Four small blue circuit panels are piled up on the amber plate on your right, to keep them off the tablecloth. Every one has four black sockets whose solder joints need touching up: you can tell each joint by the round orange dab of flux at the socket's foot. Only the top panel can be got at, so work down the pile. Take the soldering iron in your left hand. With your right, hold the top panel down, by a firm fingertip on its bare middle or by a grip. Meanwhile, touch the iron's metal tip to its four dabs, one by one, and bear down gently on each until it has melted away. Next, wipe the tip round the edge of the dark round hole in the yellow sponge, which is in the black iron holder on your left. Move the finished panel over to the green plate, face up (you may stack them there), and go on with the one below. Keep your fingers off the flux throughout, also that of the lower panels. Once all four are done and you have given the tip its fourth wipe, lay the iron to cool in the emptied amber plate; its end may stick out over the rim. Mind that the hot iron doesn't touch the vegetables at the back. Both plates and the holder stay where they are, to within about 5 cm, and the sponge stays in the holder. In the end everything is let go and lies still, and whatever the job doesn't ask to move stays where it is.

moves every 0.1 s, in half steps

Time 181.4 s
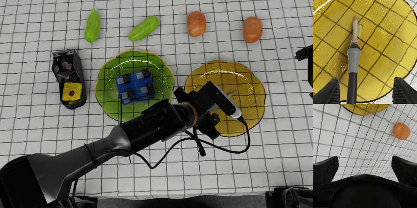C571 R588672326505588548462457582097 L526677306548581534559500419045

done
